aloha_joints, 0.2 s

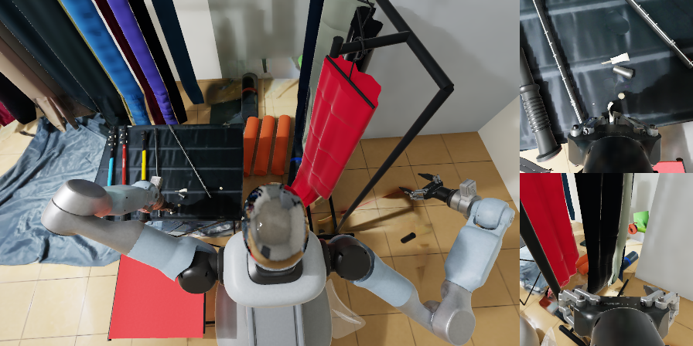R joints -112 39 107 94 32 -27 -79, 306 -568 220, 70 39 -60, 49 -87 0, 104. L joints 87 42 -9 -113 -116 21 2, 329 432 13, 13 -4 -99, -24 -97 0, 8. Camera -133 29 1232, 46 -1 -89, -7 -100 -2
[1.515, 0.733, -0.156, -1.979, -2.029, 0.369, 0.033, 0.08, -1.956, 0.688, 1.871, 1.633, 0.551, -0.478, -1.373, 1.00]

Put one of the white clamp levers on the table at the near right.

[1.467, 0.762, -0.136, -1.990, -2.039, 0.390, 0.056, 0.00, -1.956, 0.688, 1.871, 1.633, 0.551, -0.478, -1.373, 1.00]
